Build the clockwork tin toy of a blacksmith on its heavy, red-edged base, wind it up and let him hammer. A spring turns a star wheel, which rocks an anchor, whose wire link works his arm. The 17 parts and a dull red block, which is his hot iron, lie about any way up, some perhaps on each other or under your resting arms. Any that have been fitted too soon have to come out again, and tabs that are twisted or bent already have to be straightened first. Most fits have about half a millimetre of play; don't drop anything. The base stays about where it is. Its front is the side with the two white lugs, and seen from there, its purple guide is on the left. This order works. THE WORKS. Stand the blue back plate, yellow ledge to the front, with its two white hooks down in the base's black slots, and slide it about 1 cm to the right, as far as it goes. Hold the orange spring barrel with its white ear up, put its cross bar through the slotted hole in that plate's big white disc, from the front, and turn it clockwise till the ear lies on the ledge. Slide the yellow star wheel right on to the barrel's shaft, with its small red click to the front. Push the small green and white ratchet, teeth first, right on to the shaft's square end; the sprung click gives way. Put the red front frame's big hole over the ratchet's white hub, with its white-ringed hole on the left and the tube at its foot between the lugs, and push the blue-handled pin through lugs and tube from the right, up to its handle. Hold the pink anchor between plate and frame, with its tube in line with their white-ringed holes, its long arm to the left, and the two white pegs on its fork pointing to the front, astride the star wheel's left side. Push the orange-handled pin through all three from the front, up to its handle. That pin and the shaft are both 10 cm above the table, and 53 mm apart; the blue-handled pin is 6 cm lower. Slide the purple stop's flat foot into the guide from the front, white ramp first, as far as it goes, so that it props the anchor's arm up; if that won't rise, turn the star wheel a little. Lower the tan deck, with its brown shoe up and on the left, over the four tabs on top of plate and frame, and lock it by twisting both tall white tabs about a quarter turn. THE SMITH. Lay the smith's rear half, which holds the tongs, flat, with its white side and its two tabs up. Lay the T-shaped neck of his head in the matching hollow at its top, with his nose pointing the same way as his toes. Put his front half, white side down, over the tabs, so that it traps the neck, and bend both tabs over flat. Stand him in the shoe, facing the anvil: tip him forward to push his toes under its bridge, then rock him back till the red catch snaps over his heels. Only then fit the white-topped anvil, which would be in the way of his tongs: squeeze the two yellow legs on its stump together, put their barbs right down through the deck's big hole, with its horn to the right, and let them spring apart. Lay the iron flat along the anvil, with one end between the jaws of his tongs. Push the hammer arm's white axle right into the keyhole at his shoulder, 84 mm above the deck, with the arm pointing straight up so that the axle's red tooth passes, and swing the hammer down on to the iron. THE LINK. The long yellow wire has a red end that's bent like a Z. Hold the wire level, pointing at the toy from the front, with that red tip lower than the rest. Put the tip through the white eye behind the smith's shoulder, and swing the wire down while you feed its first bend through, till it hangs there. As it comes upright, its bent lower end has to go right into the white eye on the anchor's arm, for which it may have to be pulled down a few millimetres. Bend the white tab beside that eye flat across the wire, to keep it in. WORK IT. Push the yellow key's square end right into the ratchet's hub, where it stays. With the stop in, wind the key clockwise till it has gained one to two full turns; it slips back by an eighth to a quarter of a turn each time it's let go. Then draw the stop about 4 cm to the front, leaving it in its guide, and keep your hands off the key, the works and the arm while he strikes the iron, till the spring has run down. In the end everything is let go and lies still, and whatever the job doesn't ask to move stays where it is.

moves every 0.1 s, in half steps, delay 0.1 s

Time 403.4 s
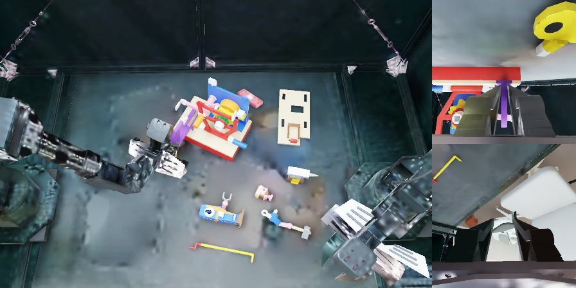C563 R554685278452577459566501425029 L478729369541554574412502547007

L506500509
L506498506
L504500504
L504500504
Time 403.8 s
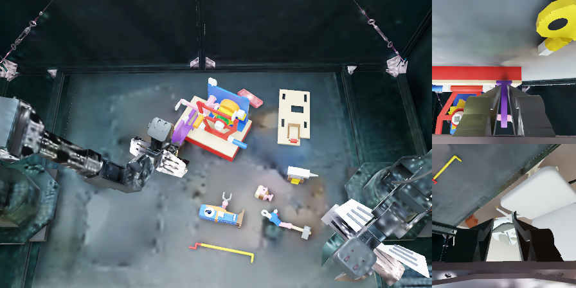C563 R554685278452577459566501425029 L479729370541553574412502547007

L504498504
L504498504
L501498504
L501498501
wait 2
L504500507503500500506
L507500513
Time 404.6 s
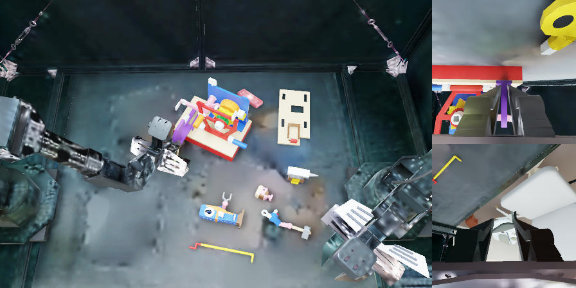C563 R554685278452577459566501425029 L479729370541554574412503547007

L508500517
L508500517504500499500
L507500518
L507500518
